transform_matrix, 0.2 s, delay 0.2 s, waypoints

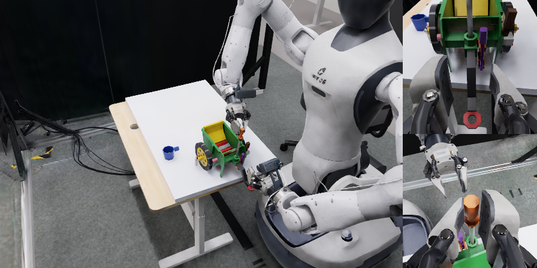R 374 -62 256, 24 90 -36, 97 -24 4, 14. L 364 27 135, 10 -99 -2, -100 -10 0, 38. Camera 880 695 971, -32 -71 -63, -91 41 0
right matrix: 0.055 0.969 0.239 0.374 0.362 -0.243 0.900 -0.062 0.931 0.037 -0.364 0.256; gripper: 0.014
left matrix: 0.001 -0.995 0.098 0.364 -0.021 -0.098 -0.995 0.027 1.000 -0.001 -0.021 0.135; gripper: 0.038

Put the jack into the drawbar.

right matrix: 0.054 0.969 0.240 0.373 0.365 -0.243 0.899 -0.063 0.930 0.039 -0.367 0.243; gripper: 0.000
left matrix: 0.003 -0.995 0.098 0.364 -0.021 -0.098 -0.995 0.027 1.000 0.001 -0.021 0.135; gripper: 0.037
